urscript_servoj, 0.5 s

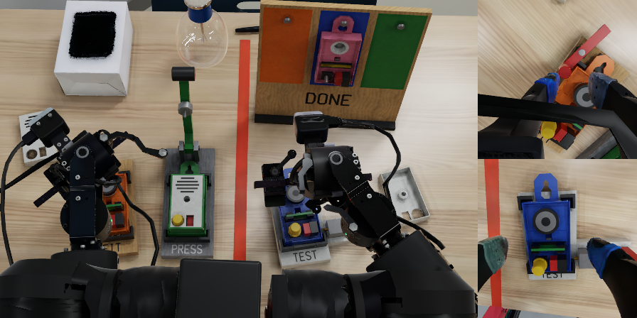R joints 16 25 -36 97 28 -29 -78, 279 -100 98, 27 7 -96, 12 -99 -4, 72. L joints -8 -5 -5 89 -2 38 71, 302 250 90, 32 29 -90, 69 -72 2, 27. Camera -99 -8 1012, 42 1 -91, 2 -100 0
servoj([0.2812, 0.4302, -0.6257, 1.6894, 0.4889, -0.5138, -1.3567]) # right
rq_move(54) # right
servoj([-0.1469, -0.0885, -0.0827, 1.5518, -0.0290, 0.6704, 1.2449]) # left
rq_move(179) # left

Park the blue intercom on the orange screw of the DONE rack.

servoj([0.3020, 0.3801, -0.6825, 1.5573, 0.4628, -0.4727, -1.2872]) # right
rq_move(51) # right
servoj([-0.1569, -0.0528, -0.1288, 1.5462, 0.0271, 0.6244, 1.2715]) # left
rq_move(176) # left
